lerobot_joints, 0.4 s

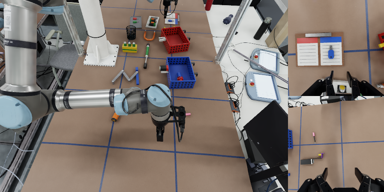R joints 90 -94 101 -86 137 9, 484 -780 256, 10 5 -99, -3 -100 -5, 87. L joints -58 -102 -88 -110 -127 -39, 539 533 78, 0 0 -100, -8 -100 0, 46. Camera 416 -1124 1014, -3 58 -82, 100 6 1
{"right_j1.pos": 90.1, "right_j2.pos": -94.5, "right_j3.pos": 100.7, "right_j4.pos": -86.3, "right_j5.pos": 136.6, "right_j6.pos": 8.9, "right_grip.pos": 99, "left_j1.pos": -58.1, "left_j2.pos": -101.8, "left_j3.pos": -87.7, "left_j4.pos": -110.2, "left_j5.pos": -126.6, "left_j6.pos": -38.8, "left_grip.pos": 53}

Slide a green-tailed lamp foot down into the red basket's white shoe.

{"right_j1.pos": 90.1, "right_j2.pos": -94.5, "right_j3.pos": 100.7, "right_j4.pos": -86.3, "right_j5.pos": 136.6, "right_j6.pos": 8.9, "right_grip.pos": 100, "left_j1.pos": -47.8, "left_j2.pos": -92.8, "left_j3.pos": -105.1, "left_j4.pos": -107.8, "left_j5.pos": -121.5, "left_j6.pos": -45.3, "left_grip.pos": 53}
